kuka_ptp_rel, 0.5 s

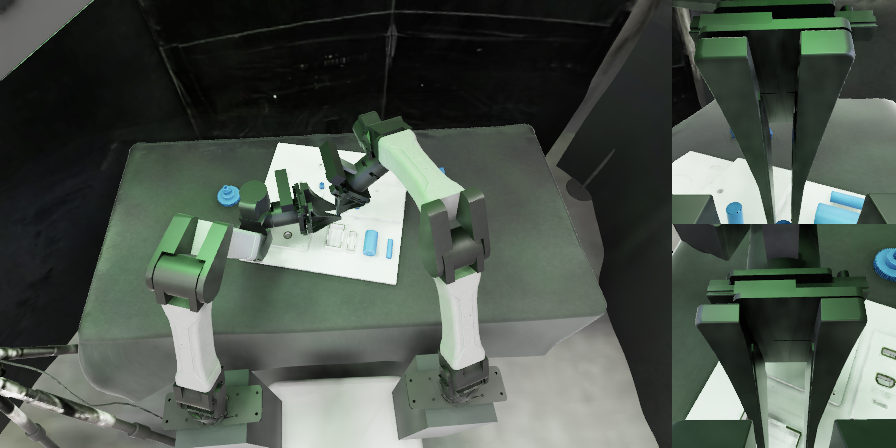R joints 16 123 110 -70 -44 -80, 391 -44 106, -12 69 -71, 99 15 -1, 9. L joints -18 118 54 61 64 4, 388 -30 91, 15 -99 -2, -99 -15 -2, 27. Camera -117 -12 889, 51 -2 -86, -7 -100 -2

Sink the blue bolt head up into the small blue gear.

R: PTP_REL {A1 0.00, A2 0.00, A3 0.15, A4 0.00, A5 0.10, A6 0.00}
R: GRIP(3.1)
L: PTP_REL {A1 -0.07, A2 0.12, A3 0.17, A4 -0.09, A5 -0.09, A6 -0.01}
L: GRIP(26.2)
